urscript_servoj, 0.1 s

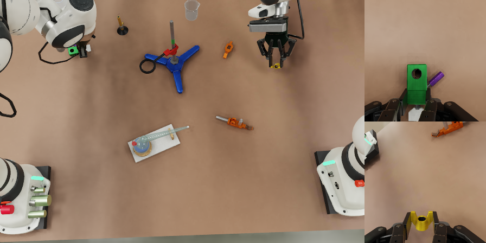R joints -7 40 28 -107 -6 102 -123, 392 -368 54, -69 -7 -72, 36 83 -42, 37. L joints -43 29 19 -127 24 153 -148, 525 373 21, 17 28 -94, 96 17 23, 31. Camera -185 -6 1067, 34 0 -94, -5 -100 -2
servoj([-0.1250, 0.6946, 0.4823, -1.8704, -0.1109, 1.7725, -2.1383]) # right
rq_move(148) # right
servoj([-0.7524, 0.5033, 0.3257, -2.2236, 0.4234, 2.6617, -2.5781]) # left
rq_move(167) # left

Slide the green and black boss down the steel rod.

servoj([-0.2245, 0.7906, 0.5149, -1.8007, -0.0185, 1.7227, -2.3266]) # right
rq_move(255) # right
servoj([-0.7538, 0.5037, 0.3274, -2.2236, 0.4218, 2.6622, -2.5775]) # left
rq_move(255) # left
